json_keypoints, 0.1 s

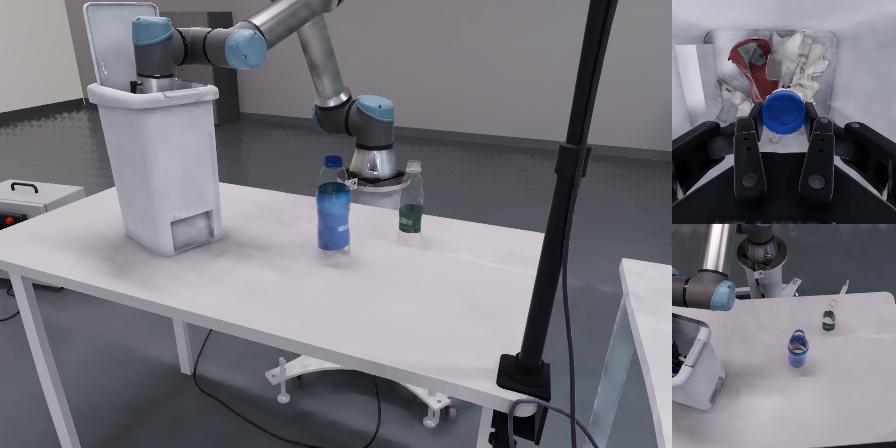R 680 51 153, 5 -5 -100, 13 -99 6, 39. Camera 1030 1127 484, -56 -72 -40, -79 61 0
{"arm": {"points": [673.7, 57.2, 272.4, 675.9, 80.1, 150.9, 683.8, 21.5, 154.5]}}

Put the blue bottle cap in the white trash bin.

{"arm": {"points": [673.3, 57.0, 272.5, 676.0, 76.4, 151.2, 682.9, 24.8, 154.3]}}
